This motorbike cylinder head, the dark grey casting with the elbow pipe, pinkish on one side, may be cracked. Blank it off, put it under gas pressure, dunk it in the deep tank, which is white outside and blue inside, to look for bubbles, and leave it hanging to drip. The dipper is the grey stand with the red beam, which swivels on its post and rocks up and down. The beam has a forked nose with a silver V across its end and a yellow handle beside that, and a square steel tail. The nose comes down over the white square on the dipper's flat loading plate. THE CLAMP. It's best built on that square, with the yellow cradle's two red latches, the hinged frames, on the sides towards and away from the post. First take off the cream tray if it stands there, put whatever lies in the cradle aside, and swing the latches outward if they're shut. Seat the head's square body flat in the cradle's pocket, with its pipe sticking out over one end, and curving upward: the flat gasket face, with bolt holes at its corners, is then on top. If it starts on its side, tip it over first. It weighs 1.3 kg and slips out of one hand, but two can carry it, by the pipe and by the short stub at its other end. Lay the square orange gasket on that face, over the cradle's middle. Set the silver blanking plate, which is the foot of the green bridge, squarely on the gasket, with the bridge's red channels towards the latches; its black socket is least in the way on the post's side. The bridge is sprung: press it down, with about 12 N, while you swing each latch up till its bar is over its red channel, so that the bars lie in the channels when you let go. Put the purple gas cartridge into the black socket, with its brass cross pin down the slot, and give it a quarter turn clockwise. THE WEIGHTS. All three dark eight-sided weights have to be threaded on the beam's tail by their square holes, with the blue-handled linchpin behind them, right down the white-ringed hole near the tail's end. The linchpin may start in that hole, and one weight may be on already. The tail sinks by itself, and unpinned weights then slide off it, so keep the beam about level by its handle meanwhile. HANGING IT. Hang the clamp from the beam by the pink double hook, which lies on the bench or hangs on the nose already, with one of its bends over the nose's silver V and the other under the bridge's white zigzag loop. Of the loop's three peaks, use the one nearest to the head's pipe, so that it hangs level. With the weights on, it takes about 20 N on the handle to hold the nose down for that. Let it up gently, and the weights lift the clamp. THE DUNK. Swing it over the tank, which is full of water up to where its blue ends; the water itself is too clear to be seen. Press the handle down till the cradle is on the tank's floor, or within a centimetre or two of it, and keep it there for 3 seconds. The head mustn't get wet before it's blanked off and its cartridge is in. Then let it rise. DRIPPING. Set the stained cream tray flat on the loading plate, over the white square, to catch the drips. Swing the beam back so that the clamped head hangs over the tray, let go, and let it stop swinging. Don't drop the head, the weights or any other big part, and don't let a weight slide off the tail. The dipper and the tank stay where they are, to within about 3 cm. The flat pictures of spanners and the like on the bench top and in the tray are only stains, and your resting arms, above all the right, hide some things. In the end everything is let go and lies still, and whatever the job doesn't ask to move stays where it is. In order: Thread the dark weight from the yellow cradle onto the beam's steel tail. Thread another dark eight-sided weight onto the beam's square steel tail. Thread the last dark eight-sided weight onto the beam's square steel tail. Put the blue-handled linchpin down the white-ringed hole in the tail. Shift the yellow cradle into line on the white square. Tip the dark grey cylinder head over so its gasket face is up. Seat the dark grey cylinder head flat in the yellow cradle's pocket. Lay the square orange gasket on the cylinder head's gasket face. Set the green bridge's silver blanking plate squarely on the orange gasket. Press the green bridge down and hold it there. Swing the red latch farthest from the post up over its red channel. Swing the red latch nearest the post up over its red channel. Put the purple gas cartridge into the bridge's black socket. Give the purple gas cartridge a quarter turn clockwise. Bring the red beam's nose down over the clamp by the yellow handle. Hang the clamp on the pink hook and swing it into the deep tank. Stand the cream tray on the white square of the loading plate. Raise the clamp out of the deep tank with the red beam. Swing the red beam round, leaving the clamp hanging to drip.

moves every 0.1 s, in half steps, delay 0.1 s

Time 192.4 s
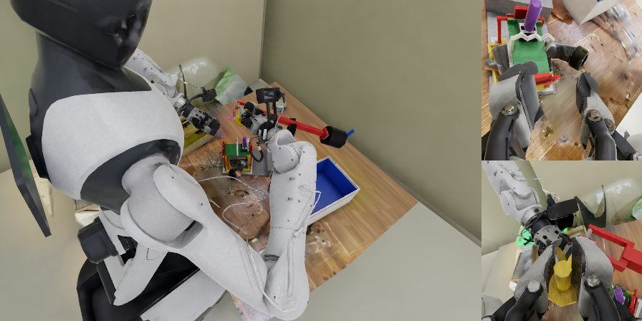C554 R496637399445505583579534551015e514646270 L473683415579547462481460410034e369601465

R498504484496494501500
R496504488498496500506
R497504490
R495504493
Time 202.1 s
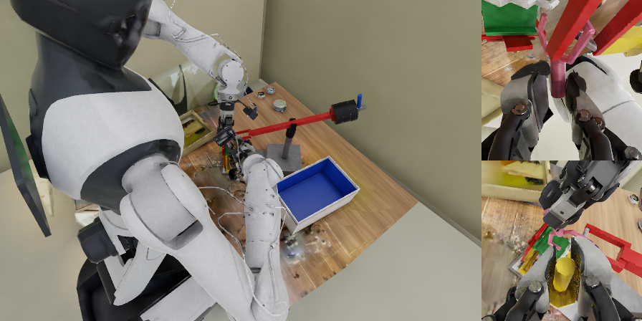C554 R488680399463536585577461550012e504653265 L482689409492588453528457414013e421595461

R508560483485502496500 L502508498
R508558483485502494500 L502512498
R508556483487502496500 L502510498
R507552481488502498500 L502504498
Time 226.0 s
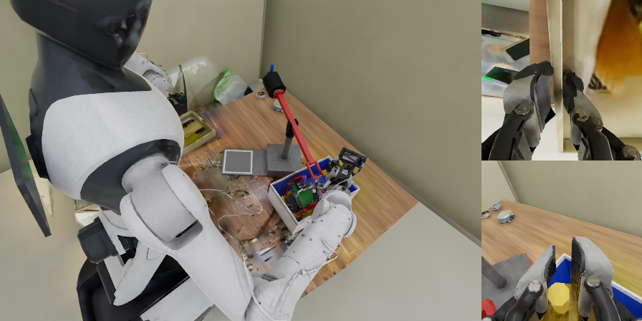C554 R584671377536508593591516463014e505651263 L407727466501600499566499425009e355603460

R494518499 L507472495500498500493
R494518499 L515442490500496500493
R494518499 L543448476500488498493
R494516499 L564468467501482496493
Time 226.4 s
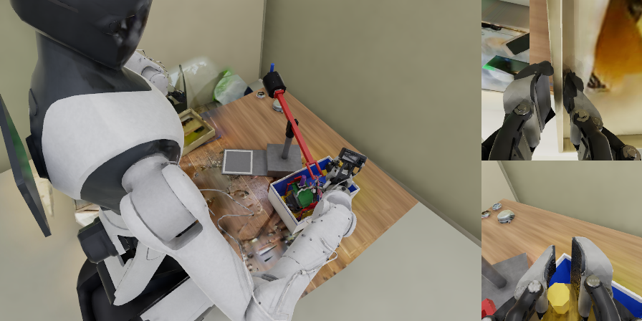C554 R584671377536508593591516463014e505651263 L408720464499600499570500429009e354602459

R494516499 L558482465499488496493
R494516499 L556484466500488498493
R494516499 L562486465500482500493
R494516499 L560490465500488498493
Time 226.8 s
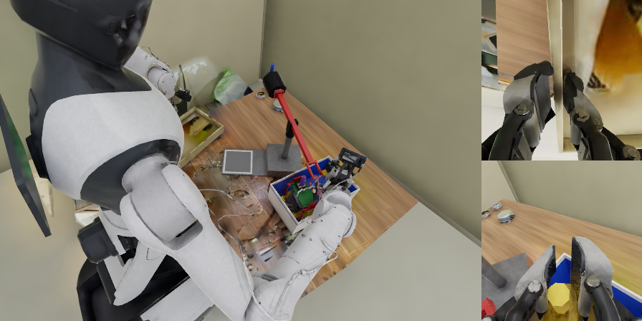C554 R584671377536508593591516463014e505651263 L420717457500600499579500438009e360603462

R494516499 L555492464500488498493
R494516499 L559492457500482500493
R494516499 L557490462500486498493
R494516499 L555492460500488498493
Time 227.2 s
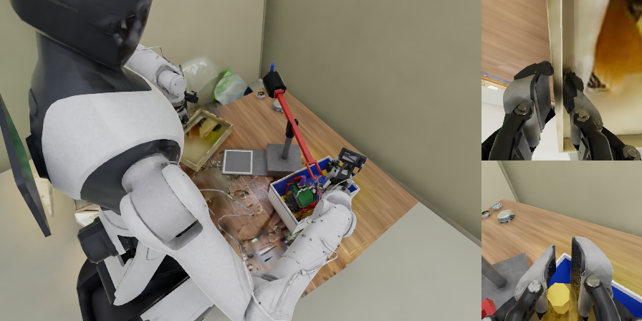C554 R584671377536508593591516463014e505651263 L429715450500600499584500446009e369605465

R494516499 L557494458500482500493
R494516499 L555494460500486498493
R494516499 L554492466502488498493
R494516499 L557494462502484500493
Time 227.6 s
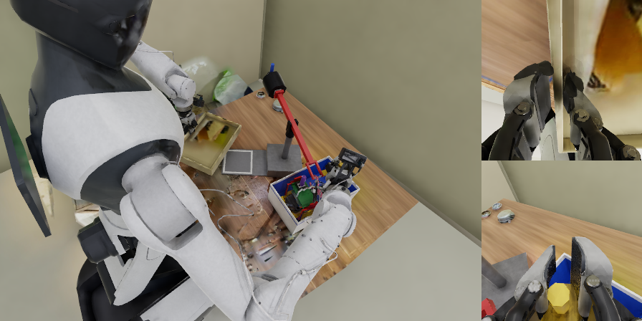C554 R584671377536508593591516463014e505651263 L439715441500600499591500459009e381608467

R494516499 L553494462502486500493
R494516499 L553496464502486498493
R494516499 L557498458502482498493
R494516499 L552500456500484498493e568500494
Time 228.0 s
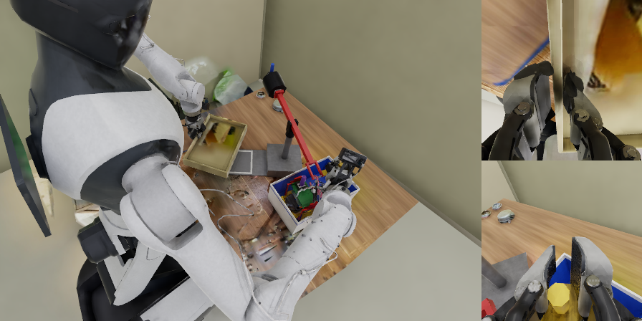C554 R584671377536508593591516463014e505651263 L448714434499600500595500469009e392609468

R494516499 L552500456500486498493e576490493
R494516499 L555498462502484498493
R494516499 L553496462502486498493
R494516499 L549500461500486498493e568494482
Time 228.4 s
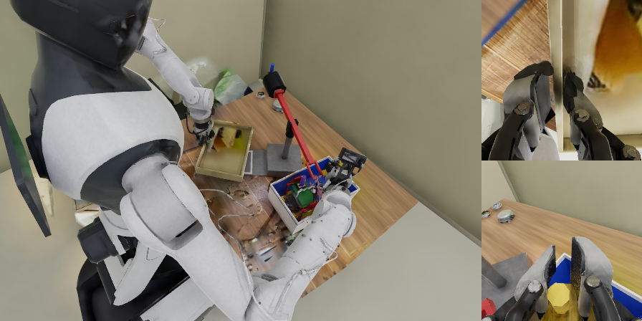C554 R584671377536508593591516463014e505651263 L457715425500600499598500480009e406610466

R494516499 L545504463500484498493e566492480
R494516499 L542504472504488497493
R494516499 L535502479502490500493
R494516499 L524510482
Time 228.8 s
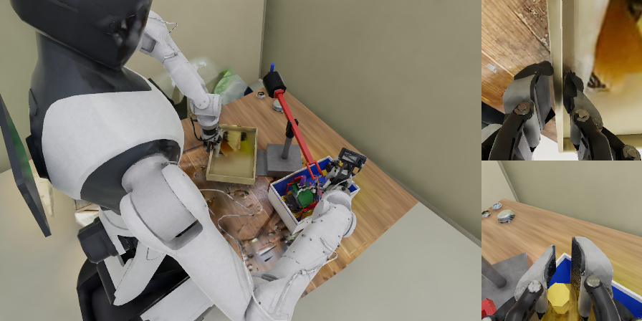C554 R584671377536508593591516463014e505651263 L465716417499600500600501491009e417610462

R494516499 L515516492
R494516499 L509518495500498498493
R494516499 L507516495e517498492
R494516499 L506514497e517494492
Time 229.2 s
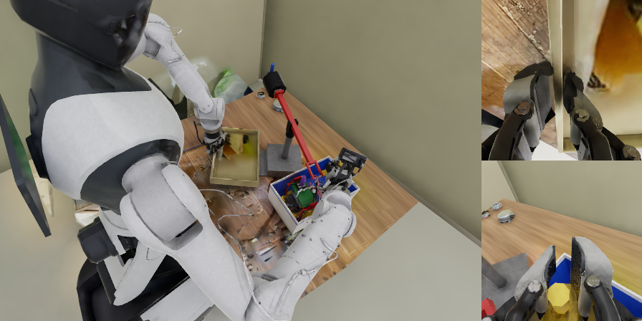C554 R584671377536508593591516463014e505651263 L467719415500600499600500493009e420612460

R494516499 L508510499502498500493
R494516499 L510508499
R494516499 L508510497
R494516499 L506506497
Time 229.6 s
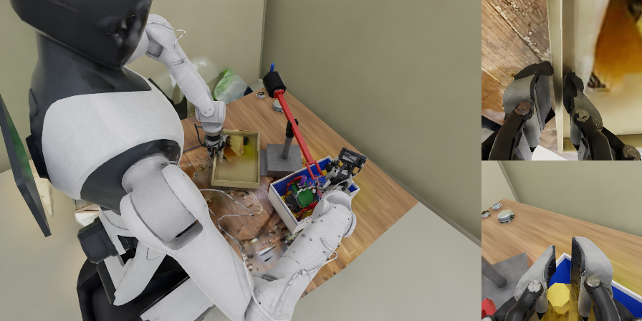C554 R584671377536508593591516463014e505651263 L468721415500600500600500493009e423612459

R494516499 L504502499
R494516499 L504500499
R494516499 L504500499
R494516499 L504498499
R494516499 L504498499
R494516499
R494516499
R494516499
R494516499 L504504499499498496493
R494516499 L504510501499498492493
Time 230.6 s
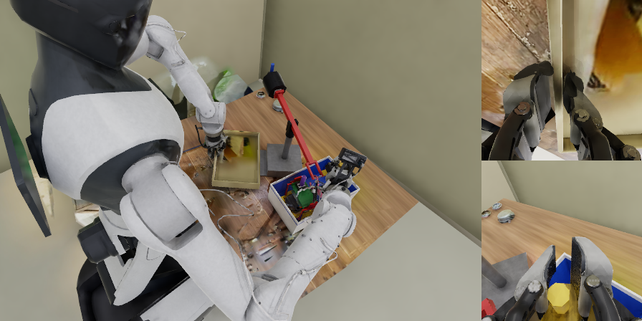C554 R584671377536508593591516463014e505651263 L469722415501600500600499494009e423613459

R494516499 L498514500499500492493
R494516499 L494514499
R494516499 L494512499
R494516499 L496512501
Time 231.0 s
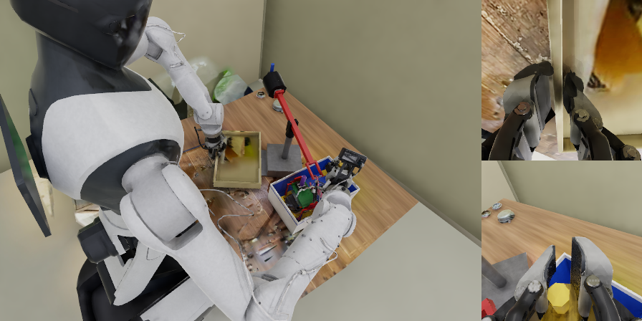C554 R584671377536508593591516463014e505651263 L469724415505600499600495494009e421614459

R494516499 L498510500500500500523
R494516499 L498506498500500500523
R494516499 L496504499500500500518
R494516499 L494504499
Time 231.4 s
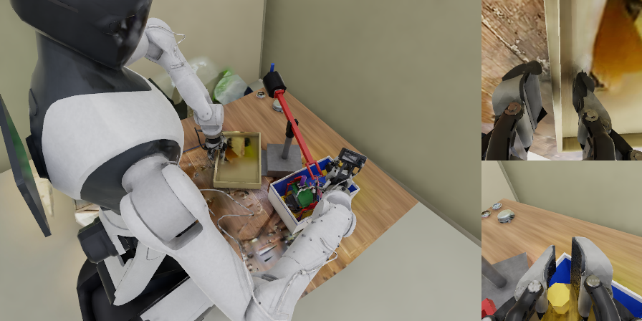C554 R584671377536508593591516463014e505651263 L470725415506600500600494494029e422615459

R494516499 L494502499
R494516499 L494502501
R494516499 L494502501
R494516499 L496502501
R494516499
R494516499
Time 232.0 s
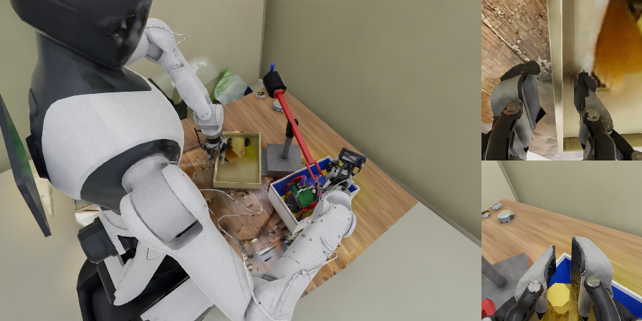C554 R584671377536508593591516463014e505650263 L469725415506600499600494494030e421614460

R494516499
R494516499
R494516499
R494516499
R494516499
R494510501494500501514 L498470500
R494506501492502501500 L494440503
R494504501494502501496 L503446504
R496492499492500499490 L484460512
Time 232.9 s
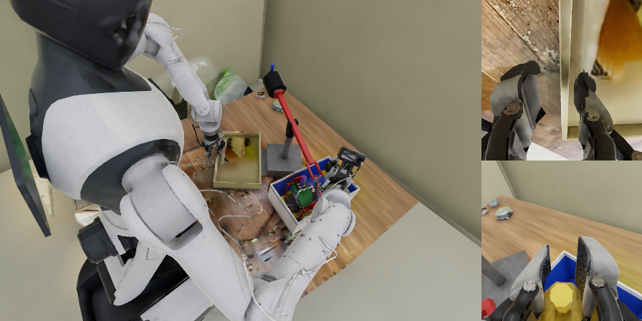C554 R583672377538511592591515461023e505650262 L468718415505600500600495494030e418611462

R494484501487500496492 L454464521500500502500
R492480503489498495500 L449468523
R493472505489498495500 L449476523
R495468505485498494500 L439482527500500502500
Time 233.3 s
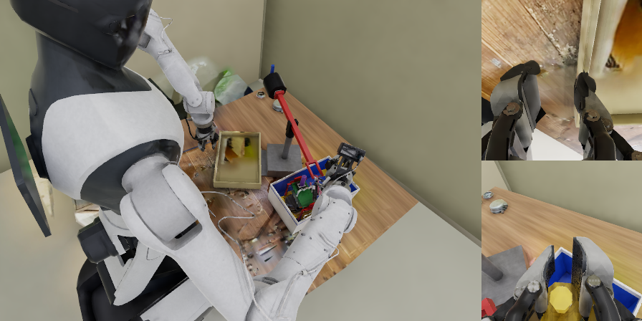C554 R583670376538518591591510460016e506647260 L458712420504600500600496494030e409606465

R495460507485498492500 L433486528501500504500
R495456509485498492500 L435486527501500504500
R495456509485500492500 L435484527
R497456508485500492500 L435484527500498502500
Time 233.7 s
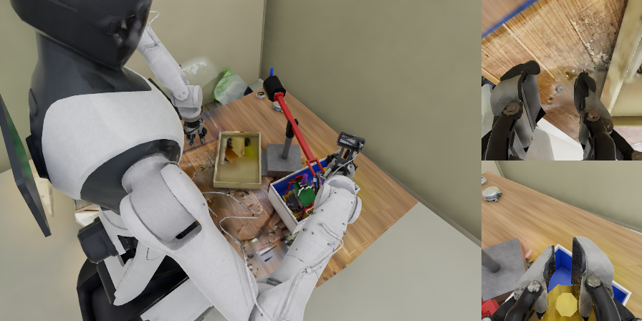C554 R582664377539528588591501459015e508643259 L445710426502600501600498494030e397603468

R496452513480498491500 L460490516
R494446515478496489500 L488496504
R493442519478496489500 L504498499
R493444521478496489500 L504498499e512486500
